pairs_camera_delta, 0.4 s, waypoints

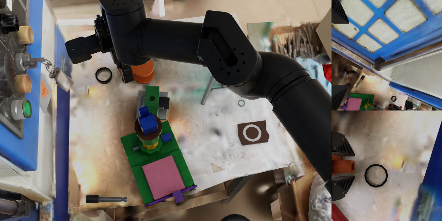R -114 -106 1127, -1 38 93, -36 -87 35, 38. L -209 256 449, -32 -10 94, 81 -55 21, 108. Camera 1039, 0 -37 -93

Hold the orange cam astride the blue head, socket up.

R: position x=+4 y=+1 z=+6 rotation rx=+0.2 ry=+0.5 rz=-0.2 grip=-2 | L: grip=+1
